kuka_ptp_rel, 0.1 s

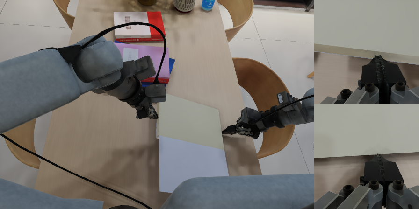R joints -111 -26 47 121 62 -4 -28, 329 -120 14, 8 63 -77, 99 -14 -1, 0. L joints -58 -21 94 -124 -58 39 43, 344 121 99, 5 -45 -89, -99 -11 -1, 0. Camera 11 199 718, 52 -12 -85, -6 -99 10

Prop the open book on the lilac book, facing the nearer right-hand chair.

R: PTP_REL {A1 -0.34, A2 0.36, A3 0.02, A4 -1.58, A5 0.05, A6 1.44, A7 -1.33}
L: PTP_REL {A1 0.15, A2 -1.60, A3 -0.84, A4 0.86, A5 -1.44, A6 0.12, A7 -0.50}
